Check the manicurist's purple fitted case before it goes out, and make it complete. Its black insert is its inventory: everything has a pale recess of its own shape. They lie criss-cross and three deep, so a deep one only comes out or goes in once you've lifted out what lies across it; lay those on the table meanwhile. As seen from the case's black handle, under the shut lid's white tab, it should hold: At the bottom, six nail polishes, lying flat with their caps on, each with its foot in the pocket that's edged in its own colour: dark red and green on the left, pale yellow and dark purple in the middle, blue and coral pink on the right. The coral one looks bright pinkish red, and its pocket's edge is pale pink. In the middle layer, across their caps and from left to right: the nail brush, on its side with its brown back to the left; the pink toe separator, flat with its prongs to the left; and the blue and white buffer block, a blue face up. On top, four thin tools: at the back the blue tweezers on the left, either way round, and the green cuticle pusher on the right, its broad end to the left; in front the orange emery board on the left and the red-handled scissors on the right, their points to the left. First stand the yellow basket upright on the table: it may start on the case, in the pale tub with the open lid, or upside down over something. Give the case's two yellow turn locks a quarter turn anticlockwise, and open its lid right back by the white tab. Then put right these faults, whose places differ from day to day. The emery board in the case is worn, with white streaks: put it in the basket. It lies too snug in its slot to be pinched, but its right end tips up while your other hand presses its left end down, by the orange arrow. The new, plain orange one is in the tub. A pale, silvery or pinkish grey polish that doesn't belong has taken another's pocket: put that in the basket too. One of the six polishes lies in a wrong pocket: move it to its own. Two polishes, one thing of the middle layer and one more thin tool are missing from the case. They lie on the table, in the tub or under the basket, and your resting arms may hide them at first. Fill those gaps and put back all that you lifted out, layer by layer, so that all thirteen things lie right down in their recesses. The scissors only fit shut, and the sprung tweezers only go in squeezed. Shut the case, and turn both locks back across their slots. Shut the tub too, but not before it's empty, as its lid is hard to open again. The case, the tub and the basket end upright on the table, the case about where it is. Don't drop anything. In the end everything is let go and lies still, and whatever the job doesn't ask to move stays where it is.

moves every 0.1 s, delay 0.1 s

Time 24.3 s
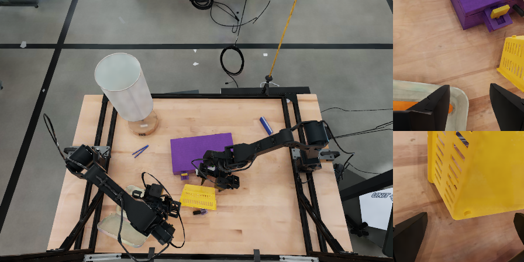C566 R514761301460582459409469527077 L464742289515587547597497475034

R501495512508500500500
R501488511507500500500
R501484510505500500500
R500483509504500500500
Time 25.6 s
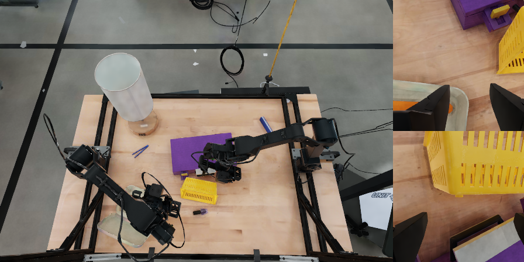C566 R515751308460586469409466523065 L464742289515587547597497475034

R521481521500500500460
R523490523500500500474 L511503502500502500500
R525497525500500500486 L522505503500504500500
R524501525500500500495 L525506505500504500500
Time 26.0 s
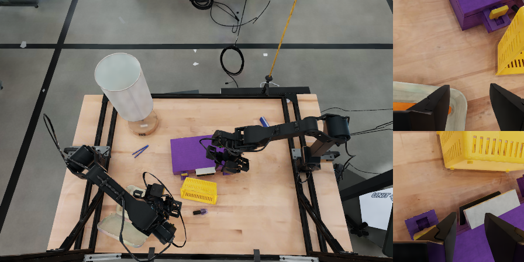C566 R524746318460586469409466523020 L467743289515587547596498473034

R516500516 L517503503
R513502512 L514503502501502500500
R512503512 L513503502
R512504512 L512504502500502500500
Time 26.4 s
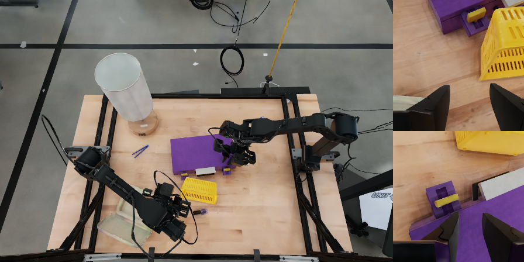C566 R531746325460586469409466523019 L475745290517587547595498470034

R510503509 L510503502
R508502507 L508502501500502500500
R506501506 L507502502
R505501505 L505501501
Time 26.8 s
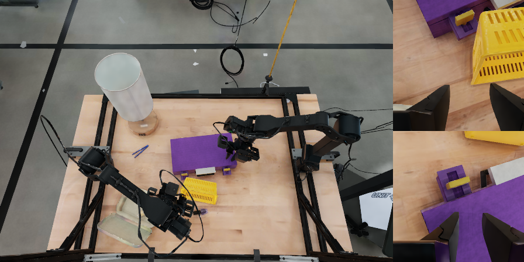C566 R533747327460586468409466523019 L477746291518587546595498468034

R504502504 L504501501
R504502504 L504501501
R504501503 L504501500500501500500
R504501503 L504501501
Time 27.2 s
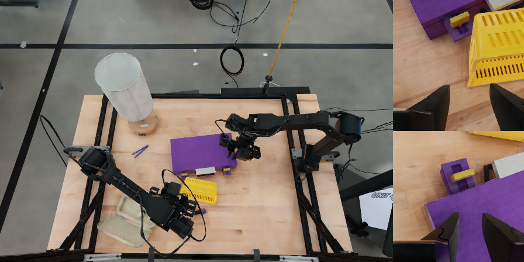C566 R535747329460586468409466523019 L479746291518587546595498468034

R504501503 L504501501
R502501502 L502501501
hold
hold
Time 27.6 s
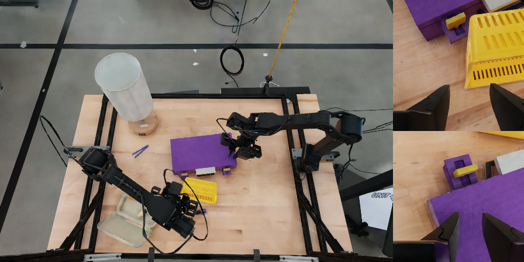C566 R536748329460586468409466523019 L480746291518587546594498467034

hold
L502506503500501500500
L504512505
L504514506500501499500
L503510504
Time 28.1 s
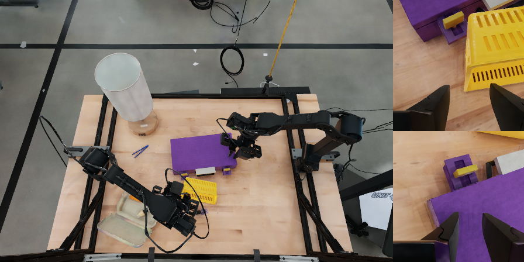C566 R536748329460586468409466523019 L481750293519587546594498466034

L502508504
L502507504
L502506503
L501505502
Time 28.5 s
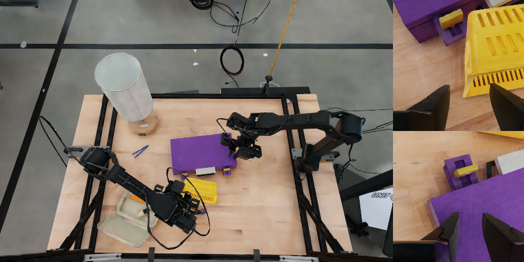C566 R536748329460586468409466523019 L482753294519587545594497466034

L501505502500501500500
L501505502
L501505503
L500503502
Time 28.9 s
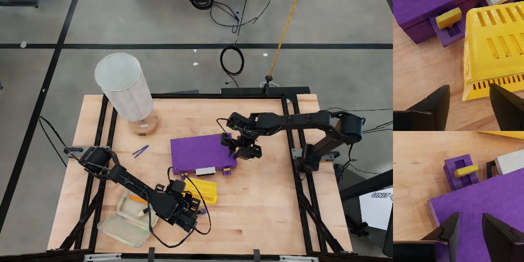C566 R536748329460586468409466523019 L482754295520587545594497465034

hold
hold
hold
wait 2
L500500500500500500466
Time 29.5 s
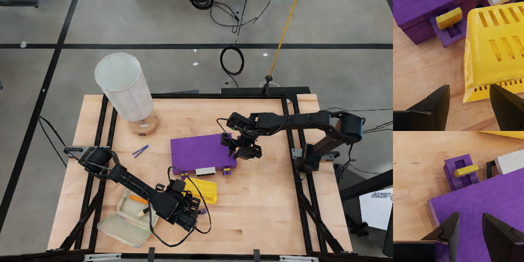C566 R536748329460586468409466523019 L482755295520587545594497465028

L500500500500500500466
L500500500500500500479
hold
hold
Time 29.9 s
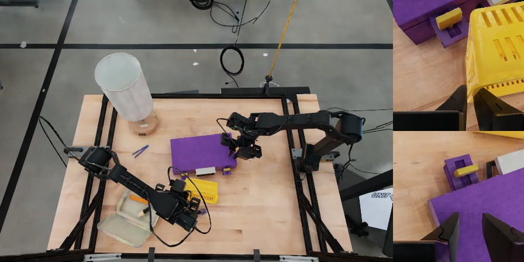C566 R536748329460586468409466523019 L482755295520587545594497465004

hold
L500489500
L499478500
L510482497494497495497
L520493494489495491497
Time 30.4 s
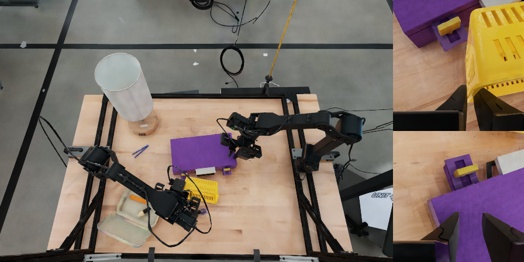C566 R536748329460586468409466523019 L484750294522588542594492467004

L525499492485493489497
L524499492485493489497
L524499492484493490497
L524499493484492491497
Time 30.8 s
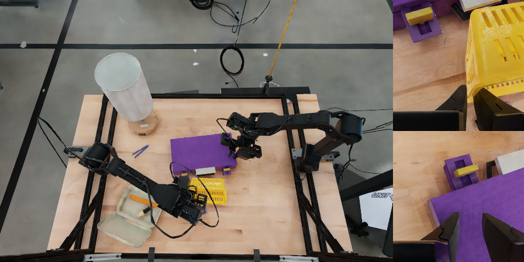C566 R536748329460586468409466523019 L493750291530591527595475479004

L524498493484492491497
L524497493484492491497
L524499492483493493497
L524499493483493494497
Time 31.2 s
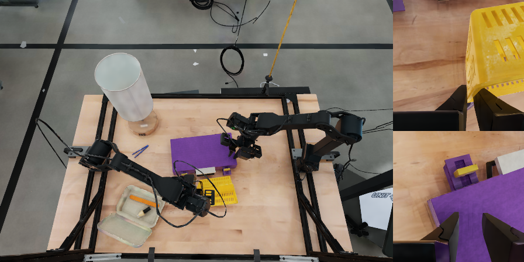C566 R536748329460586468409466523019 L502750288538592511592462497004

L524499493483493494497
L524498493483493494497
L524498492482493495497
L524497492482493496497
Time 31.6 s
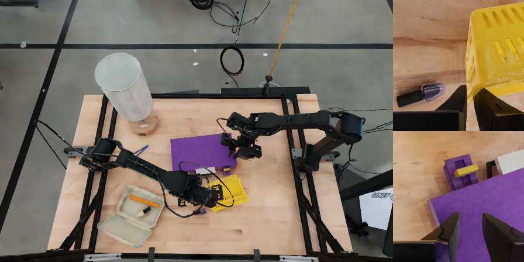C566 R536748329460586468409466523019 L513751284545589491588457519004

L524498492482494496497
L525497492482494496497
L524498492482494497497
L524498492481494498497
